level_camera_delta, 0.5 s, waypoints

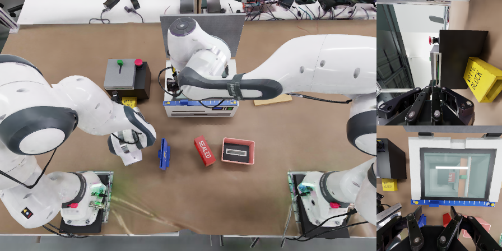R -25 723 386, -1 100 -2, 100 1 2, 79. L -370 811 438, -34 -1 94, 0 100 1, 1. Camera 938, -2 95 32, 100 2 0

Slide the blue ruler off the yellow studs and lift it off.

R501510489500502499501 L500500500500500500499
